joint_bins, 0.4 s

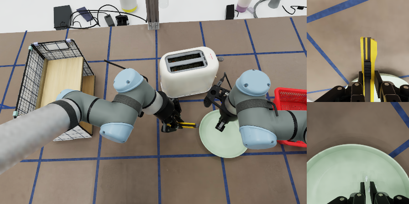R joints 88 -83 129 -138 -90 -55, 430 -253 39, 0 1 -100, 80 -60 -1, 11. L joints -114 -110 -113 -45 58 -95, 415 -85 85, -16 -48 -87, 95 -31 0, 20. Camera 173 -23 799, 43 4 -90, -2 -100 -6

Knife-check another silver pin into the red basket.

129 131 127 126 128 121 33 128 128 128 128 128 128 0
